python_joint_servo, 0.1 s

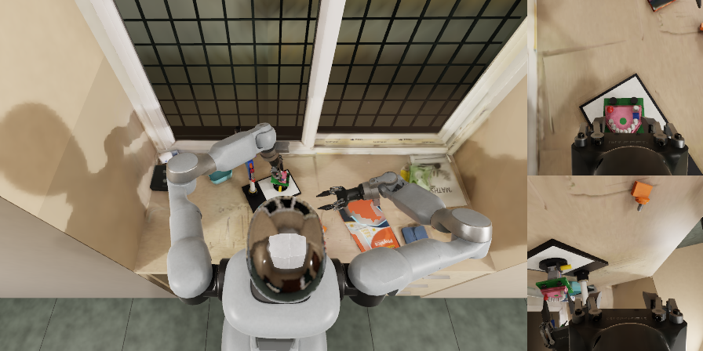R joints 5 24 -78 83 -114 -15 64, 390 -186 157, -6 91 -40, -97 4 22, 63. L joints -12 -71 68 -65 -26 35 60, 551 -34 111, -1 -28 -96, -99 13 -3, 55. Camera -151 26 1309, 50 2 -86, 0 -100 -2
right.servo_j([0.080, 0.411, -1.362, 1.448, -1.984, -0.261, 1.123])
right.gripper.move(0.063)
left.servo_j([-0.217, -1.247, 1.178, -1.131, -0.452, 0.605, 1.047])
left.gripper.move(0.055)

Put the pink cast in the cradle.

left.servo_j([-0.227, -1.249, 1.201, -1.132, -0.470, 0.599, 1.034])
left.gripper.move(0.014)
